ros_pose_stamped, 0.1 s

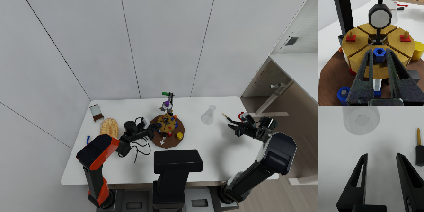R 345 -423 86, 73 46 -50, 52 -85 -2, 35. L 332 22 127, 45 -88 -13, -89 -45 0, 16. Camera -75 21 831, 62 0 -79, -3 -100 -2
right_pose: {position: {x: 0.3451, y: -0.4229, z: 0.0865}, orientation: {x: -0.836, y: -0.230, z: -0.477, w: 0.146}}
right_gripper: {position: 0.0352}
left_pose: {position: {x: 0.3325, y: 0.0218, z: 0.1272}, orientation: {x: 0.641, y: -0.394, z: 0.561, w: 0.344}}
left_gripper: {position: 0.0157}

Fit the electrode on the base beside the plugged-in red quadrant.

right_pose: {position: {x: 0.3557, y: -0.4591, z: 0.0678}, orientation: {x: -0.858, y: -0.204, z: -0.455, w: 0.121}}
right_gripper: {position: 0.0337}
left_pose: {position: {x: 0.3308, y: 0.0204, z: 0.1272}, orientation: {x: 0.640, y: -0.396, z: 0.560, w: 0.346}}
left_gripper: {position: 0.0000}
